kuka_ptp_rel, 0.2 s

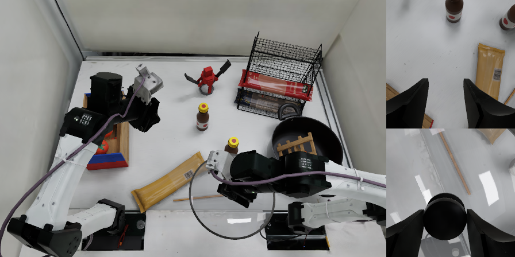R joints 81 63 72 -65 8 7, 59 -69 227, 21 53 -82, 94 -34 3, 47. L joints -18 64 78 -52 22 18, 264 161 293, 56 -59 -58, -73 -69 0, 40. Camera -155 46 951, 49 -1 -87, 0 -100 1

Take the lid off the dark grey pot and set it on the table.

R: PTP_REL {A1 3.19, A2 1.62, A3 -0.55, A4 2.29, A5 -2.28, A6 -2.68}
R: GRIP(1.8)
L: GRIP(40.3)
